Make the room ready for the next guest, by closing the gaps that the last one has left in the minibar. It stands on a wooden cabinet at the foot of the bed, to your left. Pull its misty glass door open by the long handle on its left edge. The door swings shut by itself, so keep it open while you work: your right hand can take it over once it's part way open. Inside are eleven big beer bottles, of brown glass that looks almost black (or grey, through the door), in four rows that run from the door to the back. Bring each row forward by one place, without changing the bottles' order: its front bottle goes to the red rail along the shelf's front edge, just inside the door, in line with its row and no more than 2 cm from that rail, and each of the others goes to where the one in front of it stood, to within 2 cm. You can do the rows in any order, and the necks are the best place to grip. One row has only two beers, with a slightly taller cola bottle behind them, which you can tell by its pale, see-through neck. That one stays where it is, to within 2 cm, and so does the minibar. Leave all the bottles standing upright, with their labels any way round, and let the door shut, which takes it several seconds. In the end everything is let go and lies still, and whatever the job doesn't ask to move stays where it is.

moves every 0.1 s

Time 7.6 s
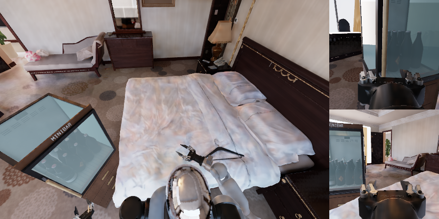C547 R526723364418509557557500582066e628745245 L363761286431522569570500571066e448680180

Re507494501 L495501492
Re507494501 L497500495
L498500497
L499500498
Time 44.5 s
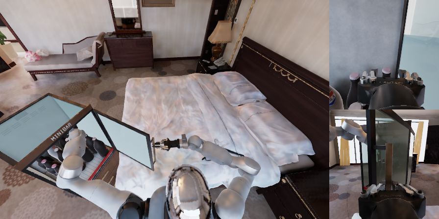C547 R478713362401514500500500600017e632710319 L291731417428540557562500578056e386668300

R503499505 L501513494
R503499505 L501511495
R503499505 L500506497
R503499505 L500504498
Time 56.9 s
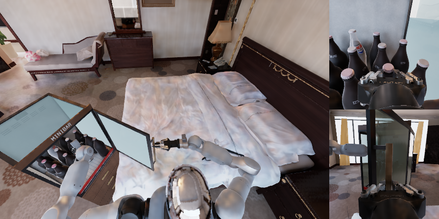C547 R478713363401514500500500600017e632710319 L319744380432554549559501580024e379697254

R503499504 L499492500501500501490
R503499504 L499490500
R503499504 L499488501
R503499504 L499487502
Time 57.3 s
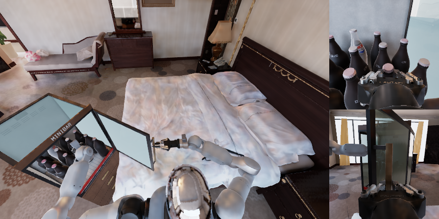C547 R478713363401514500500500600017e632710319 L319744379432555549559502580024e379698253

R503499504 L499487504
R503499504 L499487505
R503499504 L499487505
R503499504 L499487505
R502499504 L499487505
R503499504 L499488506
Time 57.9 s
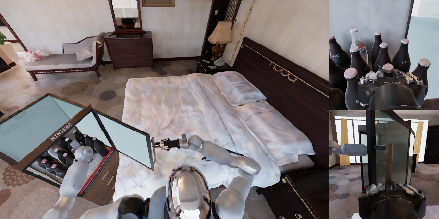C547 R478713363401514500500500600017e632710319 L319743379432555549559502581024e379698253

R503499504 L500489505
R503499504 L500492504
R503499504 L500495503
R503499504 L500498502
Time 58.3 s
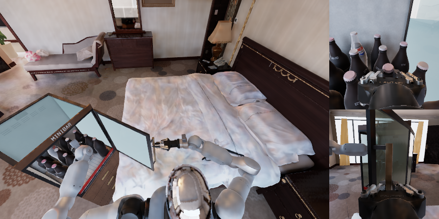C547 R478713363401514500500500600017e632710319 L319741380432554549559501581024e379698253

R502499504
R502499504
R503499504
R503499504
R503499504 L501500499
R503499504 L502500499
R503499504 L507500497
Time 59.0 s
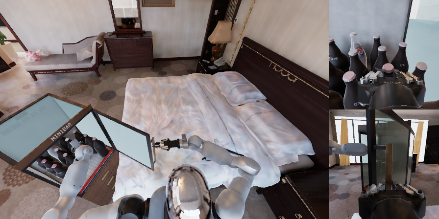C547 R478713363401514500500500600017e632710319 L320741380432553550559501581024e379699253

R502499504 L512501495
R503499504 L520501492500501499490
R503499504 L525500491
R503499504 L530501490499502499490
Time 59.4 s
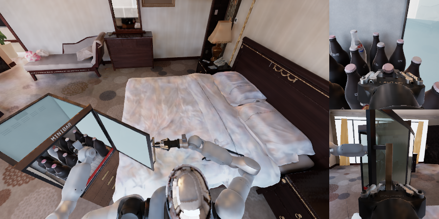C547 R478713363401514500500500600017e632710319 L327741377432554550560500580024e381702249

R503499504 L533502489
R502499504 L532502489499502499490
R503499504 L530502490
R503499504 L524502491
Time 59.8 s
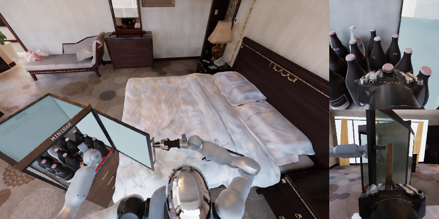C547 R478713363401514500500500600017e632710319 L337741373433555551561501579024e382705245

R503499504 L519503492499501499490
R502499504 L511505495
R502499504 L506506497
R503499504 L503508497e500495497
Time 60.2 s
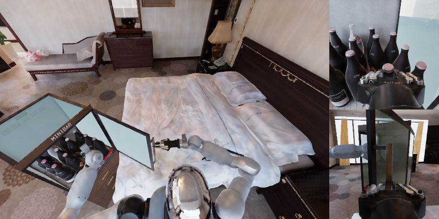C547 R478713363401514500500500600017e632710319 L342741372434555551561500579024e383706244

R503499504 L502510497e500495497
R503499504 L502509498
R503499504 L501506499
R502499504 L501506499499501500533
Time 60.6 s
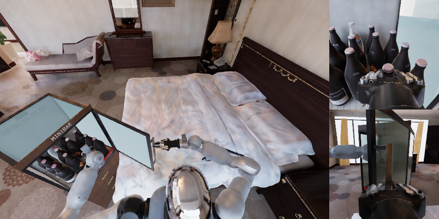C547 R478713363401514500500500600017e632710319 L342742372434554552561500579026e383705243

R502499504 L500506498499501500533
R503499504 L502509496498500499528
R503499504 L504519492496500497510
R503499504 L499515497496501497500
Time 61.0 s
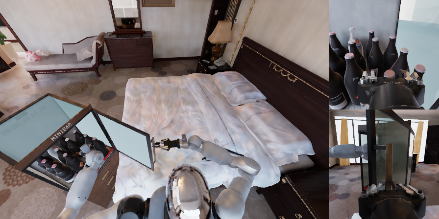C547 R478713363401514500500500600017e632710319 L341739373433552553561499579055e383705244

R502499504 L493510501496501497500
R502499504 L479500506497499499500
R503499504 L472496509497498499500
R503499504 L476500506497498499500
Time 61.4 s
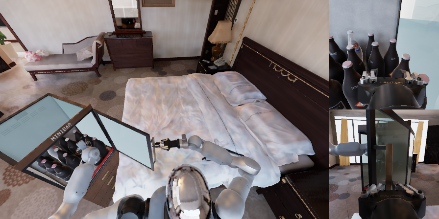C547 R478713363401514500500500600017e632710319 L334736378433553552561500579056e381701249

R503499504 L473503504
R502499504 L469507503498498499500
R502499504 L465507501498496499500
R503499504 L466508502498497499500
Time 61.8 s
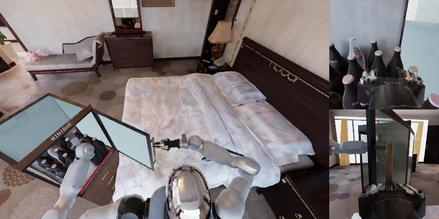C547 R478713363401514500500500600017e632710319 L323734382432553551560500580056e379697254

R503499504 L469508501498498499500
R503499504 L472509499497497499500
R502499504 L478510499497498498500
R502499504 L487511497498499498500
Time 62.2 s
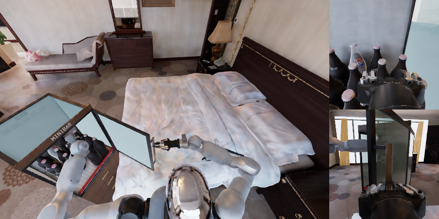C547 R478713363401514500500500600017e632710319 L314732385431552550558500581056e378694258

R503499504 L489512495498498499500
R503499504 L490512496497499499500
R503499504 L490511497497499498500
R502499504 L491512495497499498500
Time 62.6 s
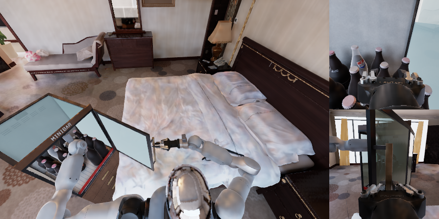C547 R478713363401514500500500600017e632710319 L309731385430552549557499582056e378692260

R502499504 L492512496498499499500
R503499504 L492513495498499499500
R503499504 L492513495497499499500
R503499504 L493513495497499498500
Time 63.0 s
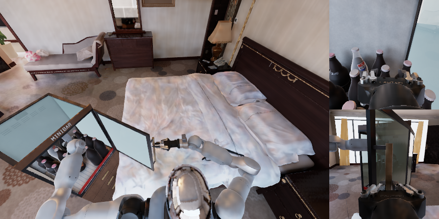C547 R478713363401514500500500600017e632710319 L307731386430552549557499582056e378690261

R502499504 L496513495497499498500
R502499504 L498514494497499498500
R503499504 L500514493497500499500
R503499504 L500514493497500499500
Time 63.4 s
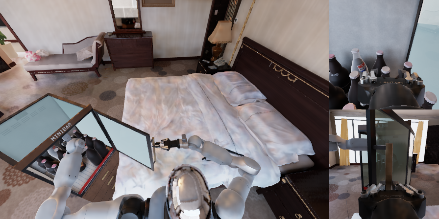C547 R478713363401514500500500600017e632710319 L305731387430552549557500582056e378690262

R502499504 L501515493497499498500
R502499504 L501514494497499498500
R503499504 L499509496
R503499504 L499505497
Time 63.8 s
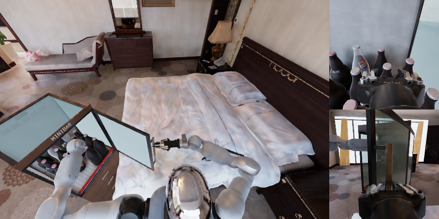C547 R478713363401514500500500600017e632710319 L305734385430554547556501583056e378690262

R502499504 L500503498
R502499504 L500502499
R503499504
R503499504
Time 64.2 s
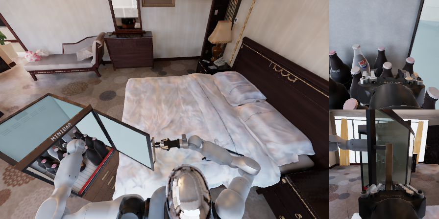C547 R478713363401514500500500600017e632710319 L306734385430554547556501583056e378690262

R502499504
R502499504
R503499504 L494506503
R503499504 L488511507
R502499504 L483515509
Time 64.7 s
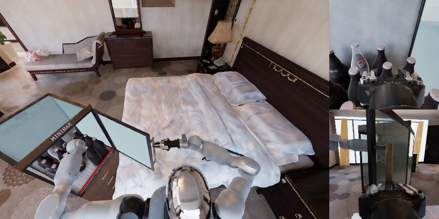C547 R478713363401514500500500600017e632710319 L303737387430554547556500583056e377687265

R502499504 L482515509
R503499504 L484514507
R503499504 L486511505
R502499504 L489508505
